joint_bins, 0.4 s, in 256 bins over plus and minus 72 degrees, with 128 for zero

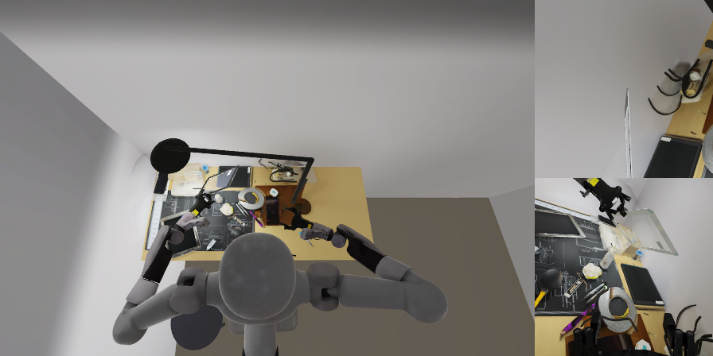R joints 27 104 -69 -134 30 -30 2, 278 -127 255, 44 86 -25, 84 -30 45, 69. L joints 40 55 -17 -122 -5 -8 -13, 405 240 232, 82 -53 -21, -51 -51 -69, 2. Camera 79 -25 1312, 35 -2 -94, -2 -100 1

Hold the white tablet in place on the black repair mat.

123 131 132 129 133 126 130 255 77 126 187 135 180 154 129 0
